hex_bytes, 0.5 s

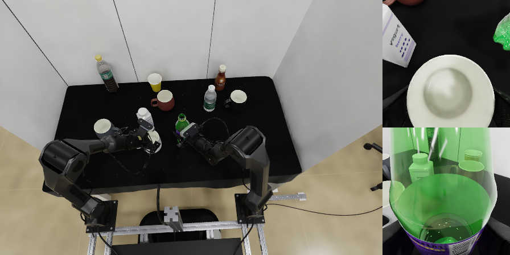R -38 856 455, -65 29 70, 72 -2 69, 60. L -182 909 423, 28 85 44, 84 0 -55, 89. Camera 977, 1 88 48, 100 -1 0

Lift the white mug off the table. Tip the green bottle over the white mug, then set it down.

80F8097FE80B8118050008058007F97F780B821002
